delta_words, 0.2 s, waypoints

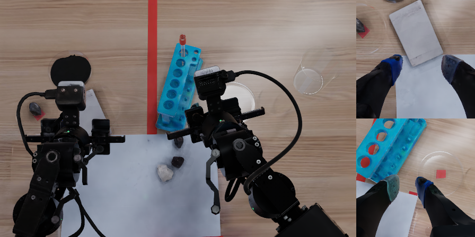R 48 798 273, -17 77 62, 96 0 27, 20. L -174 821 242, -2 85 53, 100 2 0, 47. Camera 899, 0 95 30, 100 0 0

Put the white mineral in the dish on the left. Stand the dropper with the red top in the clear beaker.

R left 7 up 27 away 20 tipaway 6 tipleft 2 open 16 L right 7 near 2 cw 1 open 1
